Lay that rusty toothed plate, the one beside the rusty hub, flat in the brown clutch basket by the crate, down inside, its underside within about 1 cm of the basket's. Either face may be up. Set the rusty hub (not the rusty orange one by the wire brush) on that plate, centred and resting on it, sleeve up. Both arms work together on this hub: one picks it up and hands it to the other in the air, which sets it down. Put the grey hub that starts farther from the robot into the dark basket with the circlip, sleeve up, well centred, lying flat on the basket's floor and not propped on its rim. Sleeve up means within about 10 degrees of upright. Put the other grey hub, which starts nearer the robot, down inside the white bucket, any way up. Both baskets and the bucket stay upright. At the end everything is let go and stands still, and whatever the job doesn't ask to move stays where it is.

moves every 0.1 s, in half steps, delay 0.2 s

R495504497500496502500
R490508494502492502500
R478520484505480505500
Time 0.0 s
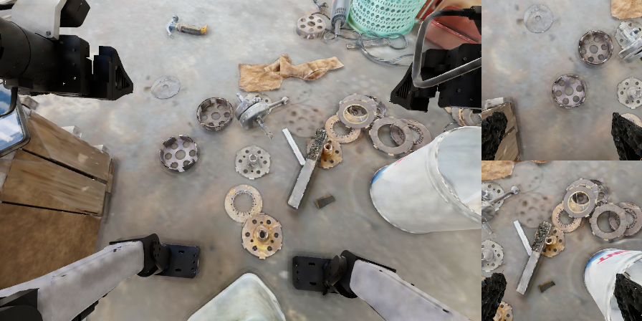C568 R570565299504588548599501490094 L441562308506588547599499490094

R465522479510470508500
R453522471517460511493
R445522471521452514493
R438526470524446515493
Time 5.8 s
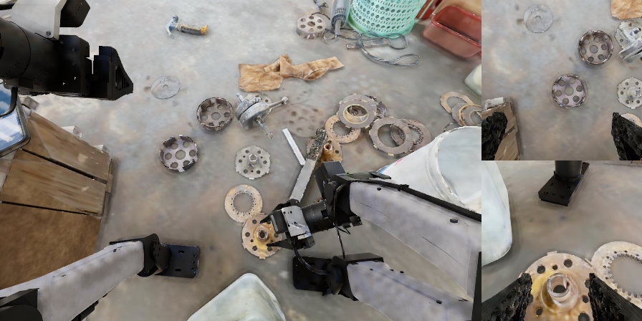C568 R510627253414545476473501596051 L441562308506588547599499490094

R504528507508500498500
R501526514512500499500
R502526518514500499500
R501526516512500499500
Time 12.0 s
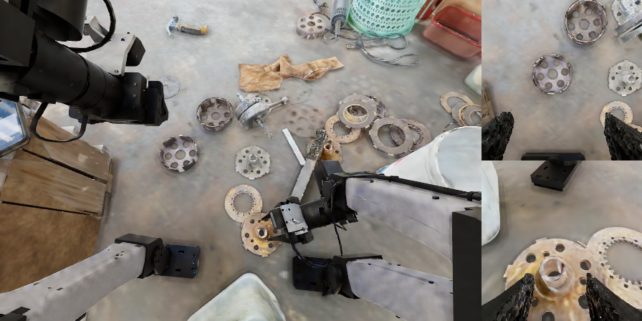C568 R511632256416549478474499597047 L454575302505594535600497493082

R489508498501498506493
R491504496501498506500
R491500496501498506500
R492500493499498506500
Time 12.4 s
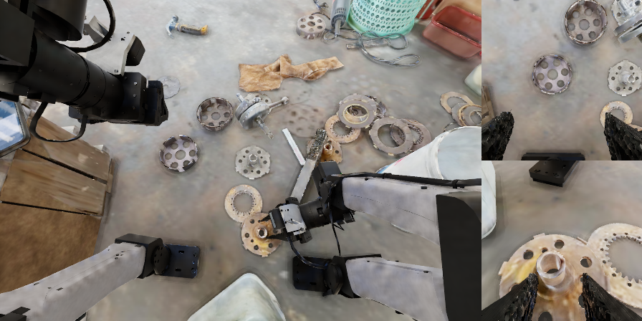C568 R511634256416549478474498596040 L454575302505594535600497493082

R492500493499498506500
R492500493499498506500
R492498493
R495498497
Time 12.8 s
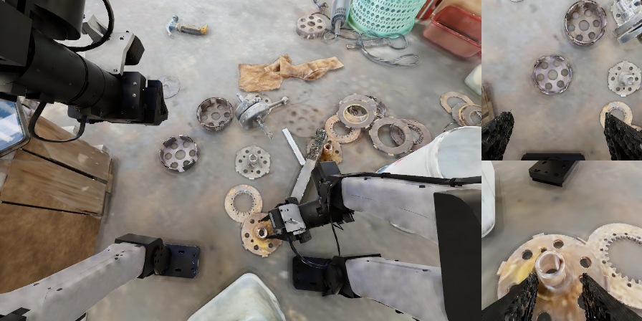C568 R510635256415548478474498596040 L454574302505593535600497493082

hold
hold
hold
hold
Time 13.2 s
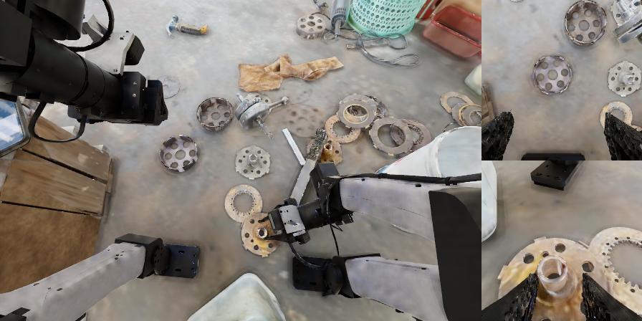C568 R510634256414547477473498596040 L454574302505593535600497493082

R500502498
R499502496500500500500
R501504494498500498500
R500506492
R500504492496500499500
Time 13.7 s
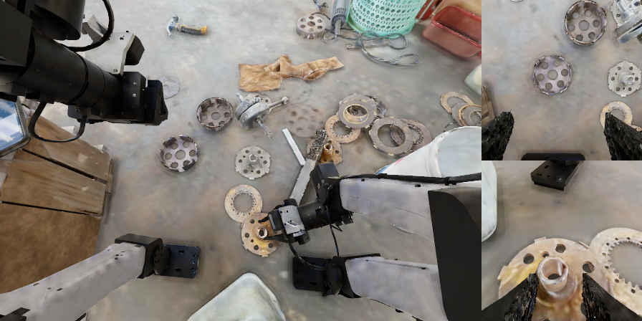C568 R510634255414546477473497596040 L454574302505593535600497493082

R500504492
R499502496
hold
hold
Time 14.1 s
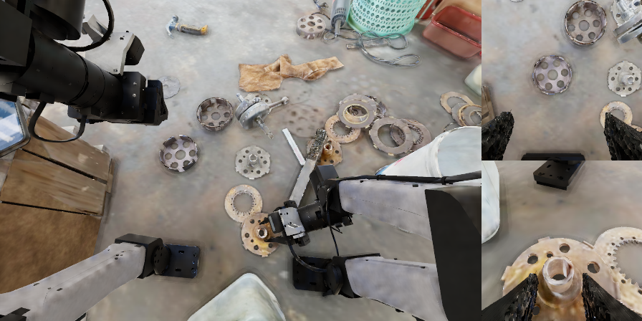C568 R510635254414546477473498596040 L454574302505593535600497493082

hold
hold
R498502498497502503500
R498502498495502507500
R498502498495502507491
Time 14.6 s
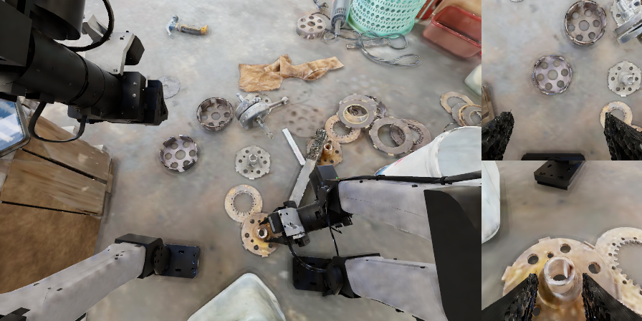C568 R509635254414546477473498596040 L454574302505593535600497493082

R498500502499500504491
R501500504504500501495
R501500506
R501500506
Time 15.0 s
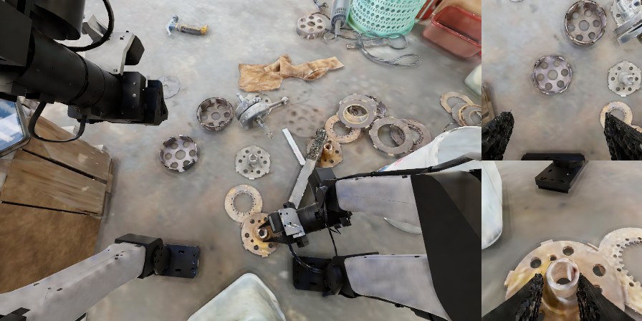C568 R509636253413543475474502596032 L454574302505593535600497493082

R501500504
R500498502504500501469
R500498502504500499469
R500498502502500500478
